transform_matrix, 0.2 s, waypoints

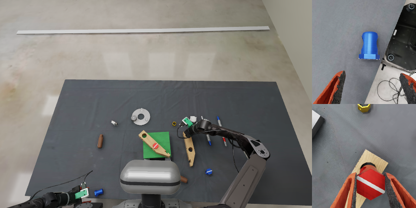R 472 -225 100, 26 21 -94, 61 -79 0, 32. L 107 386 73, 15 -45 -88, -95 -32 0, 63. Camera 52 -24 1212, 50 1 -87, -1 -100 -2
right matrix: 0.745 0.612 0.264 0.472 0.575 -0.791 0.209 -0.225 0.337 -0.004 -0.942 0.100; gripper: 0.032
left matrix: 0.285 -0.946 0.155 0.107 -0.831 -0.325 -0.451 0.386 0.477 0.000 -0.879 0.073; gripper: 0.063

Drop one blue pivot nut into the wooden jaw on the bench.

right matrix: 0.757 0.590 0.279 0.472 0.557 -0.807 0.196 -0.222 0.341 0.007 -0.940 0.099; gripper: 0.000
left matrix: 0.285 -0.945 0.162 0.108 -0.823 -0.327 -0.464 0.383 0.492 -0.001 -0.871 0.062; gripper: 0.052
